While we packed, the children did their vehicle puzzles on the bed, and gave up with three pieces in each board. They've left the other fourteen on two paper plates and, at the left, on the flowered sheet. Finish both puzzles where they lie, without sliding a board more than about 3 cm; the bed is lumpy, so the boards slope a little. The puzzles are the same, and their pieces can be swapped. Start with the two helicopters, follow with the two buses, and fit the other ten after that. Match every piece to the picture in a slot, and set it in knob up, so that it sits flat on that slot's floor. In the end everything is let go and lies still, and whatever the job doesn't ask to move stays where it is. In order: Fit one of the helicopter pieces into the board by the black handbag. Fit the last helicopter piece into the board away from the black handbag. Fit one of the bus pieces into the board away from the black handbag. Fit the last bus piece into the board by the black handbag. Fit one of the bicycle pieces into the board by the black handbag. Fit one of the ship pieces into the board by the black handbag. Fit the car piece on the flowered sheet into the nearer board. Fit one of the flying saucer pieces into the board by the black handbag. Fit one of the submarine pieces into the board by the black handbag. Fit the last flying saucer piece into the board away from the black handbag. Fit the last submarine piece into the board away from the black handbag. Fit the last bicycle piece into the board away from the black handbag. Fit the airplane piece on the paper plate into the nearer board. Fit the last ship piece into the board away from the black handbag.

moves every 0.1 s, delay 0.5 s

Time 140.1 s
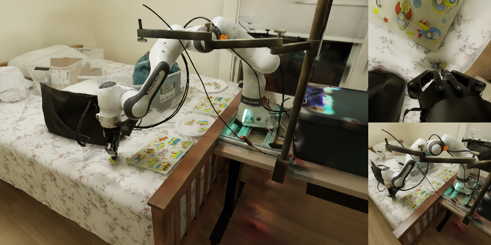C529 R421669471495600495494495400012e517544519

R543498520498454501490
R544497523497451502490
R543496525497450502490
R541495527497450502490
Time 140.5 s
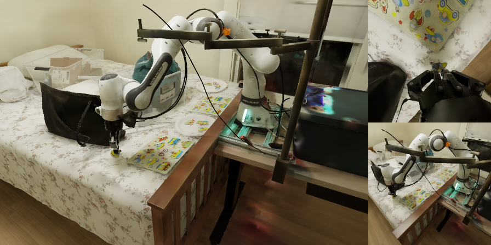C529 R426661472496600496512497401012e520536521

R539494528496449503490
R537493528496449503490
R535493528496449503490
R534493528496450503490
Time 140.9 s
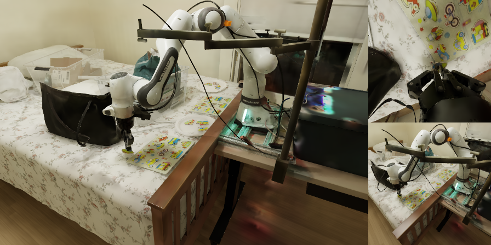C529 R438662479501600496555497417012e523529529

R532494526495450503490
R531494525495450503490
R527498522495455504490
R524501518495459504490
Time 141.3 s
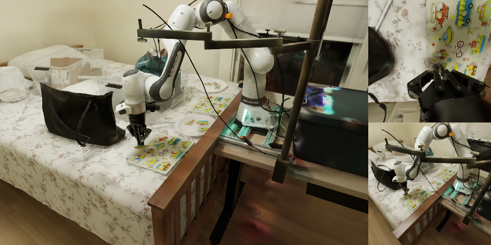C529 R451662490504600497590495456012e526522539

R517505510495469504490
R510509504495476504490
R501510497495485504490
R495511493495492504490
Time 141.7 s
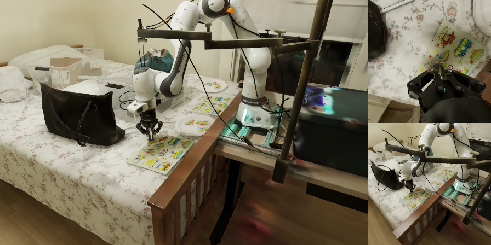C529 R463663500507600498600493506012e530517547

R490510491495496503490
R487510491495498503490
R486508490495499503490
R484506489495500504490
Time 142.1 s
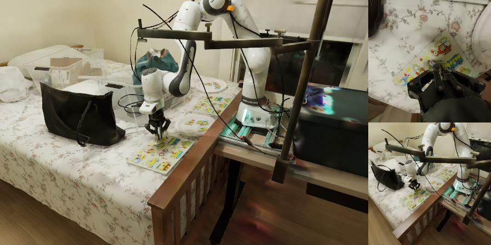C529 R471666507508600499593493537012e532515552

R484504489495500504490
R484503489496500504490
R484502489496500503490
R484502488496500503490
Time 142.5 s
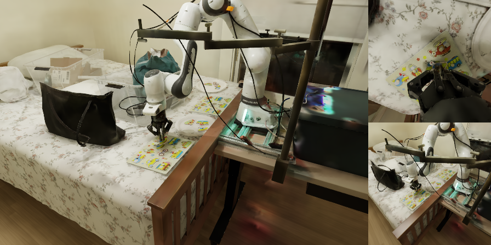C529 R473668507508600499591493542012e532516553

R486502490497500503490
R489503492497500502490
R493502495
R496502498
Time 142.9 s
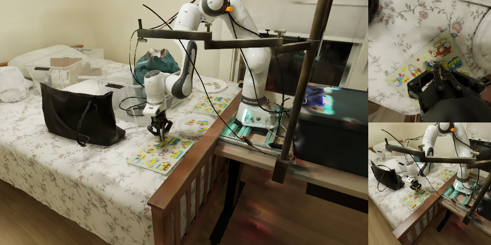C529 R473669507508600499591494542012e531517553

hold
hold
hold
R501498501
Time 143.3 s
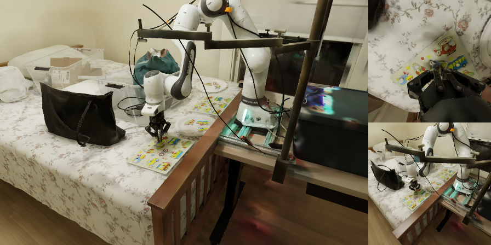C529 R470669505505600495591497542012e530518553

R501498501
R501498501
R501498501
R501498501
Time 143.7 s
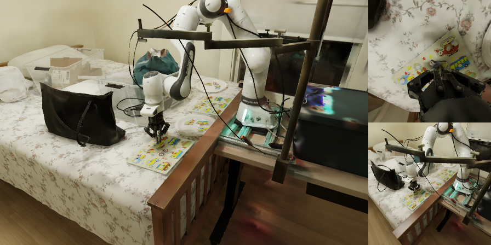C529 R469669504505600495591498542012e529519553

R501498501
R501498501
R501498501
R501498501
R501498501
R501499501
R502499501
R502499501
R502499501
R502500501
R503500501
R502500500
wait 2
R501503500
R501505500
R501508500
R500510500
R499510499
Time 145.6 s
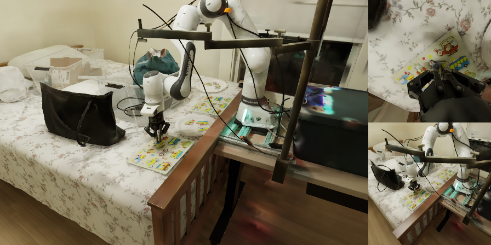C529 R469669505505600495591498542012e530518553

R499510497
R498509496
R498508496
R497508496
R497507496
R497508496
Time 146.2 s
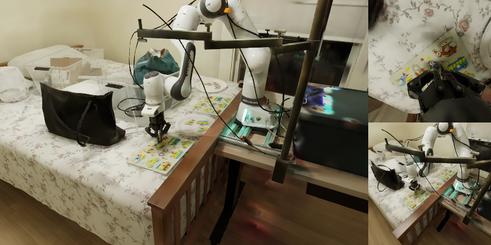C529 R470670506505600496591497542012e529518553

R497507496
R497506497
R496503498
R496502499
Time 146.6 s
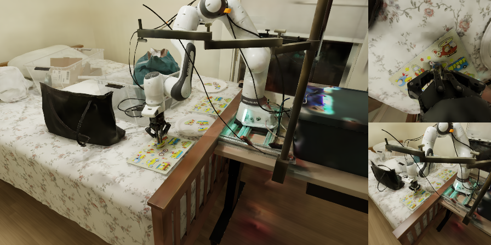C529 R470671506505600496590497543012e529519553

R496502499
R496502499
R496502499
R497503499
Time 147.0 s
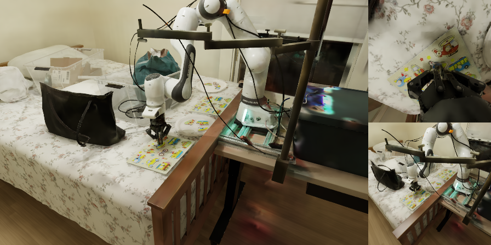C529 R471672505505600495590498543012e528520553

R499504499
R500503500
hold
hold
hold
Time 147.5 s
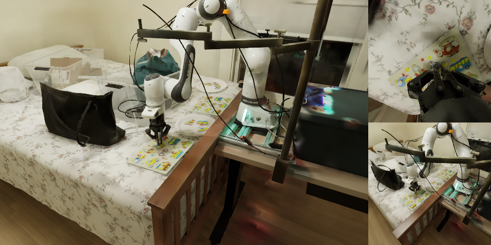C529 R470672505505600495591498542012e528520553

R500501500500499499516
R500500500500499499516
R500496500500499499516
R501491501500499499509
R502479503
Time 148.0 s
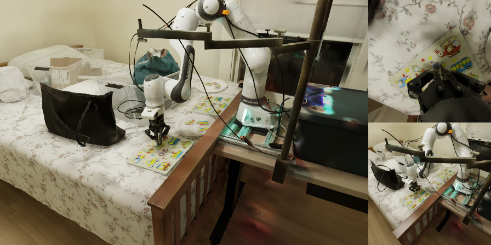C529 R470673505505600495591498542012e527521553

R504468505
R511461515
R520457527
R536463547502500498500
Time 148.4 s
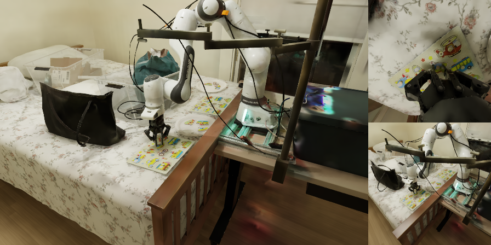C529 R469674504505600494591498542028e527521553

R550471561503501498500
R562479574503501497500
R568484579503501498500
R571486582
